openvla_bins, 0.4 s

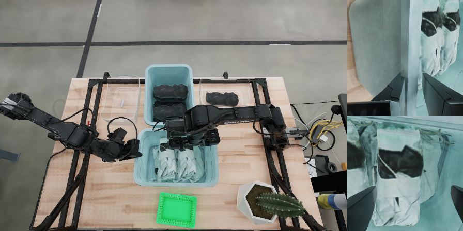R 73 123 778, -4 49 87, 99 -8 9, 71. L -142 158 765, 71 30 64, 71 -29 -64, 15. Camera 934, -1 -41 -91

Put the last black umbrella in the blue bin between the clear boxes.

134 116 122 131 117 120 255 128 128 128 128 128 127 159
